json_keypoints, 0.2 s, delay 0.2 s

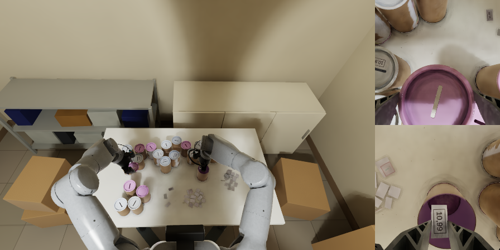R 508 -122 144, 1 7 -100, 98 -18 0, 14. L 491 294 177, 13 -32 -94, -93 -37 0, 70. Camera -50 16 1208, 64 -4 -77, -2 -100 3
{"right": {"points": [506.7, -129.7, 264.2, 490.9, -118.5, 144.5, 524.8, -124.8, 144.4]}, "left": {"points": [475.7, 332.5, 289.3, 449.2, 277.5, 176.6, 532.9, 311.0, 176.6]}}

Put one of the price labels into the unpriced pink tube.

{"right": {"points": [512.5, -136.9, 263.1, 504.1, -128.3, 143.3, 523.7, -131.9, 143.3]}, "left": {"points": [475.9, 332.2, 289.3, 456.1, 280.1, 176.5, 526.2, 308.0, 176.6]}}
